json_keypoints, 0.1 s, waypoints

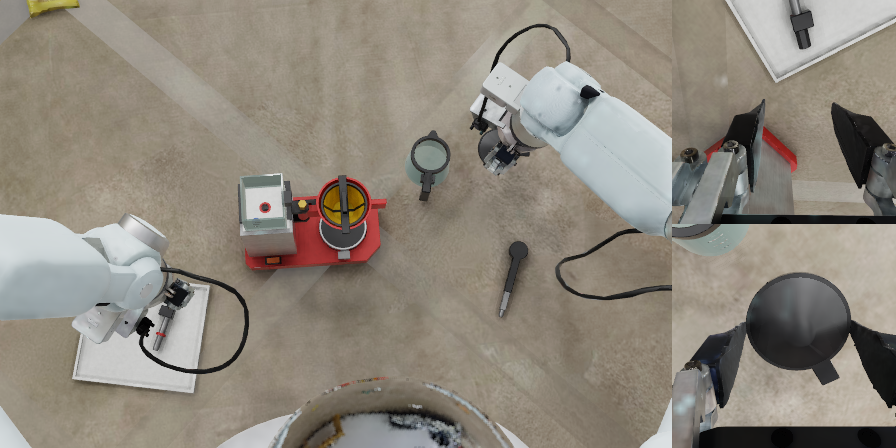R 549 -288 74, 15 6 -99, 74 -67 7, 66. L 374 230 141, 12 -6 -99, 67 74 4, 42. Camera 102 24 1435, 25 -3 -97, -11 -99 0
{"right": {"points": [530.5, -295.3, 192.2, 517.5, -259.3, 70.7, 580.5, -316.7, 77.1]}, "left": {"points": [359.0, 237.3, 259.4, 394.3, 253.0, 141.6, 352.7, 207.0, 139.4]}}

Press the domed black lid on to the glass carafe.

{"right": {"points": [530.5, -291.9, 195.8, 534.8, -268.4, 76.1, 564.9, -299.9, 79.0]}, "left": {"points": [351.4, 247.1, 239.6, 386.4, 264.3, 121.9, 348.4, 215.7, 119.7]}}
